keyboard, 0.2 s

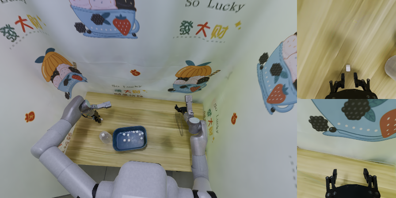R 244 1039 476, -9 60 79, 99 1 11, 70. L -385 1126 414, 12 99 6, 41 1 -91, 25. Camera 1181, 0 89 46, 100 0 0

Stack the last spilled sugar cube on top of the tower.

L> a1 f3 w2
